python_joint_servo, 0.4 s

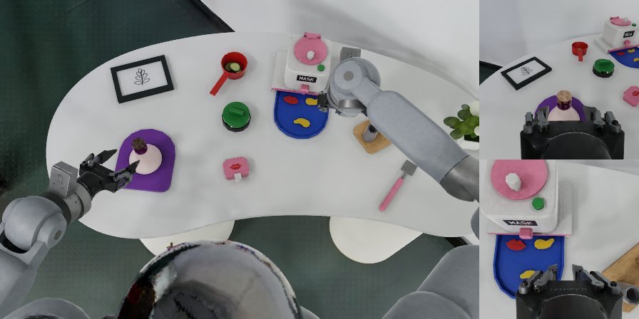R joints -3 51 -48 80 129 -40 62, 605 -228 55, 31 -3 -95, -9 -100 0, 25. L joints 105 -40 -44 -127 -47 37 1, 424 255 131, 72 -32 -61, -40 -92 0, 60. Camera 2 -20 1143, 39 2 -92, 4 -100 0
right.servo_j([-0.050, 0.888, -0.843, 1.399, 2.248, -0.697, 1.084])
right.gripper.move(0.025)
left.servo_j([1.827, -0.690, -0.770, -2.218, -0.824, 0.639, 0.024])
left.gripper.move(0.060)

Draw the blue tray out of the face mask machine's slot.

right.servo_j([0.026, 0.909, -0.956, 1.351, 2.301, -0.670, 1.040])
right.gripper.move(0.024)
left.servo_j([1.835, -0.600, -0.734, -2.210, -0.913, 0.579, -0.054])
left.gripper.move(0.059)
